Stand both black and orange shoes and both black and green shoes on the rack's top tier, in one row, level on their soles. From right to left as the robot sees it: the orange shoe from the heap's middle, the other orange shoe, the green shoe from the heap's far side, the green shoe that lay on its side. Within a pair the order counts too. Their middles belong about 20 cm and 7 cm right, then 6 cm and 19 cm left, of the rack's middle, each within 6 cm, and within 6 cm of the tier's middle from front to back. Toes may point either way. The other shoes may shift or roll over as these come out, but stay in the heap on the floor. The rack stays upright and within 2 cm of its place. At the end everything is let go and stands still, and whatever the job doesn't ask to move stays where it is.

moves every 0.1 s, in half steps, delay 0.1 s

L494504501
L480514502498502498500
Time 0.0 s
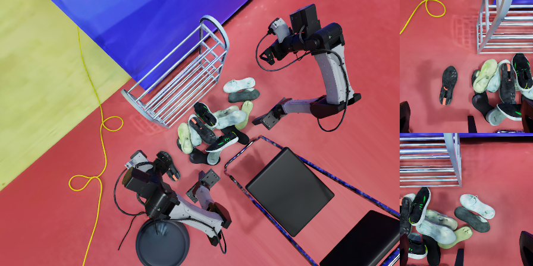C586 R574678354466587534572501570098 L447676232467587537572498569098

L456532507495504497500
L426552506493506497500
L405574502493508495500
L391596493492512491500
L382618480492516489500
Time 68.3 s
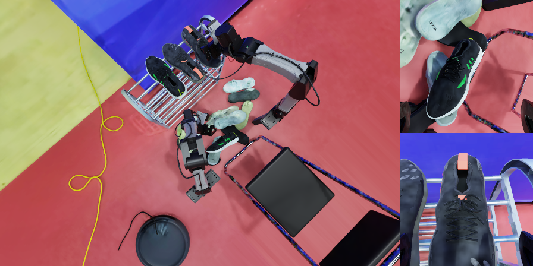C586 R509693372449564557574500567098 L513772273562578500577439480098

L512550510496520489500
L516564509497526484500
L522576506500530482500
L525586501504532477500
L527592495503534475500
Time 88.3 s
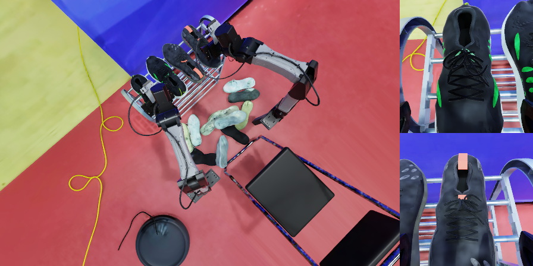C586 R509693372448564557574500567098 L443695305447571547572508569097

done
